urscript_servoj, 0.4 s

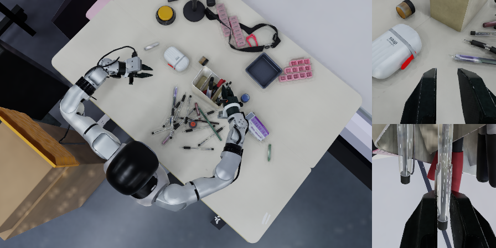R joints -78 -41 76 42 -84 -13 -28, 437 -35 125, 57 72 -39, -66 69 31, 9. L joints -8 82 -3 1 -57 15 -50, 300 226 133, 55 -66 -51, -77 -64 1, 17. Camera 138 -98 1328, 8 8 -99, 63 -77 -1
servoj([-1.3553, -0.7186, 1.3330, 0.7248, -1.4626, -0.2309, -0.4830]) # right
rq_move(227) # right
servoj([-0.1363, 1.4284, -0.0488, 0.0251, -0.9928, 0.2630, -0.8782]) # left
rq_move(203) # left

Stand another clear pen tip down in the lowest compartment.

servoj([-1.3232, -0.6983, 1.3435, 0.7395, -1.4861, -0.1793, -0.4809]) # right
rq_move(255) # right
